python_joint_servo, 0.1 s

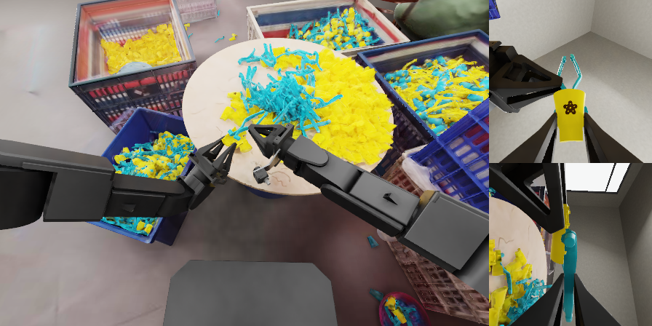R joints -25 27 60 -89 57 -7 -2, 551 8 173, 61 79 -5, 0 7 100, 10. L joints 45 -30 -111 78 -110 -20 -76, 523 68 154, 63 -63 46, 70 71 0, 28. Torso joints 120. Base. Camera 217 23 596, 49 1 -87, 2 -100 0
right.servo_j([-0.430, 0.478, 1.041, -1.545, 0.998, -0.119, -0.040])
right.gripper.move(0.010)
left.servo_j([0.789, -0.519, -1.943, 1.355, -1.928, -0.354, -1.318])
left.gripper.move(0.028)
torso.move(0.120)
base.move(0.000, 0.000, 0.000)

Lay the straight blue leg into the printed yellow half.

right.servo_j([-0.424, 0.470, 1.045, -1.518, 1.003, -0.134, -0.048])
right.gripper.move(0.000)
left.servo_j([0.789, -0.519, -1.943, 1.355, -1.928, -0.355, -1.316])
left.gripper.move(0.000)
